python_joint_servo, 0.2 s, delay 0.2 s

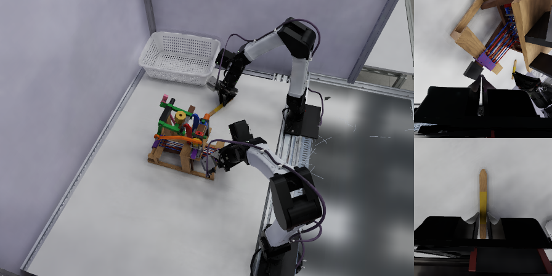R joints -11 98 52 -30 -37 -66, 324 -288 21, 31 55 -77, 87 -50 -1, 15. L joints -55 87 54 -29 -20 -99, 233 19 90, 54 -17 -82, 61 -59 53, 0. Camera 126 621 1074, 16 -55 -82, -96 -28 -1
right.servo_j([-0.191, 1.704, 0.907, -0.529, -0.639, -1.154])
right.gripper.move(0.015)
left.servo_j([-0.955, 1.516, 0.944, -0.498, -0.354, -1.727])
left.gripper.move(0.000)

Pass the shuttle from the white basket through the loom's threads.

right.servo_j([-0.190, 1.706, 0.906, -0.523, -0.640, -1.154])
right.gripper.move(0.040)
